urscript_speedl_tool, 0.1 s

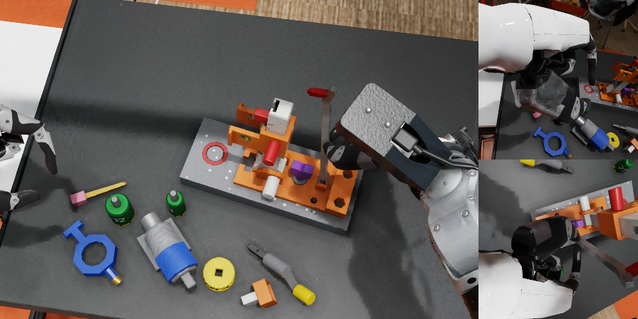R 104 628 302, -68 72 15, 38 18 91, 7, tips 10 92 180, 0 115 179, -11 82 116, -28 85 117, -46 87 119. L -193 546 216, 71 65 -25, -51 24 -83, 23, tips 6 -84 183, -4 -124 180, -16 -84 118, -33 -83 117, -51 -87 118. Camera 765, 0 91 41, 100 0 0

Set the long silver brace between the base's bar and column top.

speedl(in_tool([0.000, 0.000, 0.000, 0.00, 0.00, 0.00]), a=5) # right
rq_move(255) # right
set_thumb([0.000, 0.000, 0.000]) # right
set_index([0.000, 0.000, 0.000]) # right
set_middle([0.000, 0.000, 0.000]) # right
set_ring([0.000, 0.000, 0.000]) # right
set_little([0.000, 0.000, 0.000]) # right
speedl(in_tool([0.000, 0.000, 0.000, 0.00, 0.00, 0.00]), a=5) # left
rq_move(182) # left
set_thumb([0.000, 0.000, 0.000]) # left
set_index([0.000, 0.000, 0.000]) # left
set_middle([0.000, 0.000, 0.000]) # left
set_ring([0.000, 0.000, 0.000]) # left
set_little([0.000, 0.000, 0.000]) # left
